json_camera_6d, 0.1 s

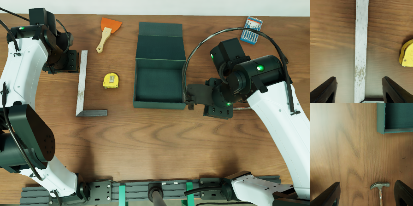R 158 8 614, -12 29 95, 12 -95 31, 55. L -294 -121 714, -4 12 99, 100 -3 5, 49. Camera 785, 4 -32 -95
{"right": {"position": [0.158, 0.008, 0.614], "rotation": [-0.985, -0.149, -0.083, 0.117, -0.945, 0.305], "gripper": 0.055}, "left": {"position": [-0.294, -0.121, 0.714], "rotation": [-0.034, -0.992, 0.121, 0.998, -0.028, 0.048], "gripper": 0.049}}

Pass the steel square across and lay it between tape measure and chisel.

{"done": true}
